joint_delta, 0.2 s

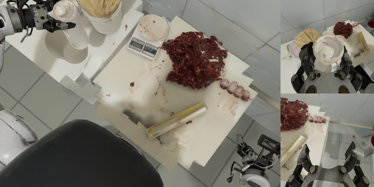R joints -88 -65 110 -121 -56 -11 65, 459 -368 203, 80 10 -59, 16 -99 4, 121. L joints 101 -49 -143 -118 8 -32 -69, 385 429 376, 82 -40 -41, -44 -90 0, 83. Camera 208 -15 996, 17 13 -98, 61 -79 0

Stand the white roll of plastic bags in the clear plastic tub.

L519504462529494492504460
